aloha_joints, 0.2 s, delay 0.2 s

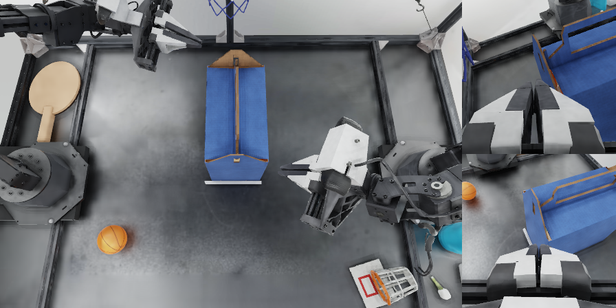R joints 22 -19 37 -50 47 73, -21 -91 227, 32 68 -66, 91 -40 3, 0. L joints 59 10 28 -96 70 143, 250 76 225, -21 -97 -12, -94 24 -24, 0. Camera -127 0 688, 29 1 -96, 0 -100 -1
[1.021, 0.180, 0.494, -1.680, 1.229, 2.492, 0.00, 0.381, -0.332, 0.643, -0.881, 0.814, 1.267, 0.00]

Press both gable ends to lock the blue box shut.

[1.021, 0.175, 0.492, -1.692, 1.236, 2.500, 0.00, 0.376, -0.336, 0.639, -0.907, 0.808, 1.288, 0.00]
